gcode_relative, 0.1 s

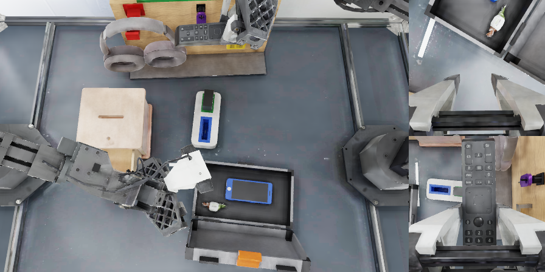R 219 -52 264, -1 47 -88, 100 2 0, 41. L -92 54 96, 3 -28 -96, -91 -41 9, 42. Camera -163 -9 792, 30 -1 -96, 0 -100 1

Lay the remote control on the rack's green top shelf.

T1 G91 G1 X10.1 Y1.6 Z2.3 A0.2 B0.1 C-0.1 S26.1
T2 G91 G1 X-0.5 Y-3.9 Z-1.2 A0.2 B0.8 C-2.2 S42.1
